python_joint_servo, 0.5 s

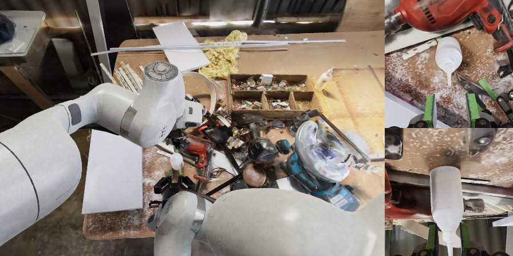R joints 37 6 16 -150 -109 137 -28, 380 16 103, 80 1 -60, 0 100 2, 25. L joints -19 3 -14 -125 0 127 15, 449 15 203, -2 0 -100, -73 -68 1, 34. Camera 132 -32 886, 48 -2 -88, -5 -100 0
right.servo_j([0.642, 0.108, 0.273, -2.614, -1.895, 2.388, -0.482])
right.gripper.move(0.025)
left.servo_j([-0.328, 0.049, -0.240, -2.190, 0.002, 2.219, 0.261])
left.gripper.move(0.034)

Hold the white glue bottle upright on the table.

right.servo_j([0.636, 0.098, 0.282, -2.626, -1.889, 2.384, -0.503])
left.servo_j([-0.332, 0.059, -0.240, -2.187, 0.017, 2.229, 0.244])
